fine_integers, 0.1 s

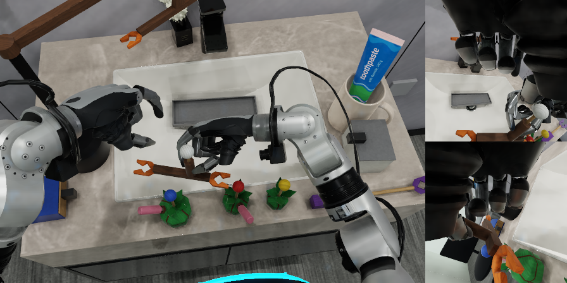R 282 48 163, -65 63 -43, -70 -71 1, 13, tips -7 -84 146, -10 -113 145, 6 -80 107, 19 -83 99, 33 -86 91. L 310 90 243, -11 -58 -81, 95 -29 9, 33, tips -7 70 147, -9 118 145, 7 78 106, 19 80 98, 33 85 91. Camera 76 30 669, 44 -4 -90, -8 -100 0
28158,4800,16262,-21844,9070,13864,1344,-708,-8438,14641,-1002,-11319,14478,591,-8043,10674,1937,-8302,9862,3317,-8642,9130,30994,8999,24312,21437,15348,-6191,3302,-690,7020,14747,-923,11812,14504,666,7773,10599,1898,8014,9788,3287,8484,9075

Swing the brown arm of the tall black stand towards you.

23660,1269,18423,-21389,9547,13483,0,-710,-8427,14645,-1002,-11320,14480,590,-8044,10673,1937,-8302,9861,3317,-8642,9130,32020,10475,23937,17508,14847,-5465,4042,-708,6957,14758,-953,11932,14517,666,7773,10598,1899,8013,9794,3287,8485,9069
